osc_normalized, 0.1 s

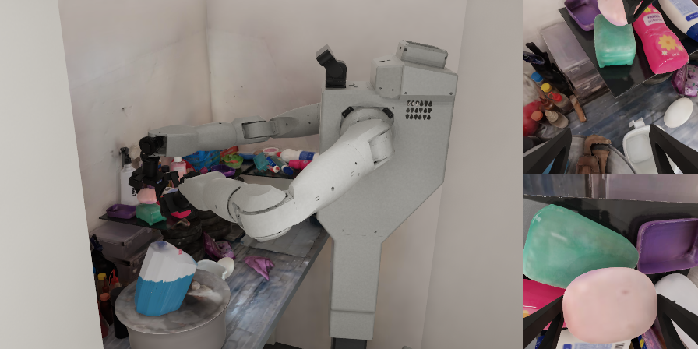R 758 -80 374, 18 -13 -98, 95 -23 20, 82. L 617 89 392, 51 -55 -66, -73 -69 0, 71. Base. Camera 156 1581 1077, 10 -93 -34, -99 -11 0

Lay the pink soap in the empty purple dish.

[0.064, 0.022, -0.010, -0.004, 0.001, -0.033, -0.70, 0.000, 0.000, 0.000, 0.000, 0.000, 0.000, -0.60, 0.000, 0.000, 0.000]
